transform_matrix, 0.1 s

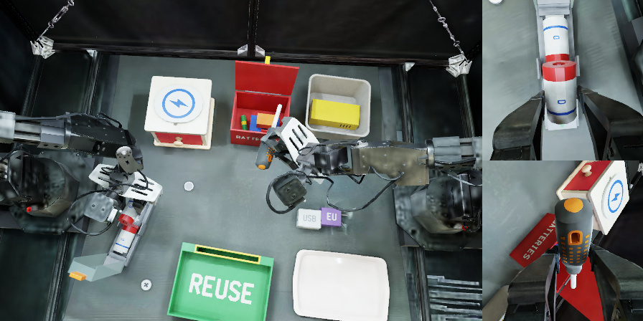R 85 -48 198, 31 61 -72, 43 59 68, 29. L -41 260 76, -41 14 -90, 31 95 0, 32. Camera -182 12 923, 30 0 -95, 4 -100 1
right matrix: -0.845 0.432 0.314 0.085 0.528 0.587 0.613 -0.048 0.080 0.684 -0.725 0.198; gripper: 0.029
left matrix: -0.856 0.309 -0.415 -0.041 0.277 0.951 0.136 0.260 0.437 0.001 -0.900 0.076; gripper: 0.032

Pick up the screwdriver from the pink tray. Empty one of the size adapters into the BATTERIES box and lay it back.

right matrix: -0.845 0.432 0.314 0.085 0.528 0.587 0.614 -0.048 0.081 0.685 -0.724 0.198; gripper: 0.016
left matrix: -0.855 0.301 -0.424 -0.040 0.254 0.953 0.165 0.264 0.453 0.033 -0.891 0.066; gripper: 0.020
